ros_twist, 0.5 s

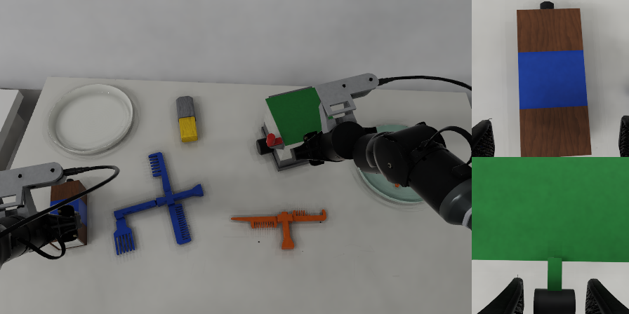R 456 -94 113, 44 17 -88, 36 -93 0, 39. L 285 356 90, 48 7 -88, 24 -97 5, 76. Camera 89 31 688, 50 4 -86, 7 -100 0

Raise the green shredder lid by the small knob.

right_twist: {linear: {x: -0.001, y: 0.000, z: 0.004}, angular: {x: 0.00, y: -0.01, z: 0.00}}
right_gripper: {position: 0.000}
left_twist: {linear: {x: 0.000, y: 0.000, z: 0.000}, angular: {x: 0.00, y: 0.00, z: 0.00}}
left_gripper: {position: 0.076}
